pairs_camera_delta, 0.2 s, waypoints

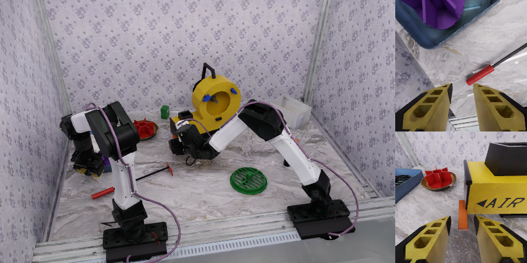R -80 40 1453, -41 -17 89, 89 -27 36, 37. L -378 151 1256, -3 73 69, 96 20 -17, 34. Camera 941, 0 -81 -58

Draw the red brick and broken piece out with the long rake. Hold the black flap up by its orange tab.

R: position x=+0 y=+0 z=+0 grip=-1 | L: position x=+1 y=-3 z=-7 rotation rx=+5.0 ry=+13.3 rz=+11.5 grip=+1
